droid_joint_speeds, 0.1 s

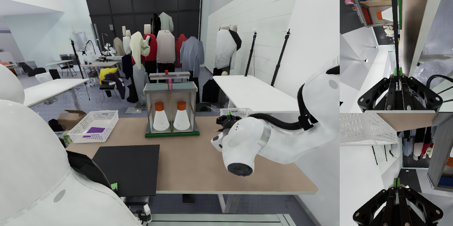R joints 11 -16 16 -159 -133 119 -21, 529 -307 194, 97 -24 0, 24 97 0, 0. L joints -69 14 -23 -157 69 80 -82, 238 200 43, 94 34 0, 0 1 -100, 5. Camera -102 -43 547, 88 4 -47, 3 -100 -4

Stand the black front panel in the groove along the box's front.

[0.00, 0.00, 0.00, 0.00, 0.00, 0.00, 0.00, 1.00, 0.25, -1.02, 0.05, -0.04, 0.15, 0.59, 1.04, 1.00]
